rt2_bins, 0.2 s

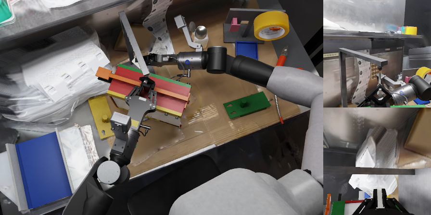R 550 -75 109, 56 77 -30, -4 -34 -94, 8. L 419 -40 231, 66 -75 -5, -75 -66 5, 22. Camera 135 75 1077, 24 -13 -96, -49 -87 0

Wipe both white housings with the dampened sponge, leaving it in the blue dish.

0 129 136 125 142 137 134 255 128 128 128 128 128 128 255
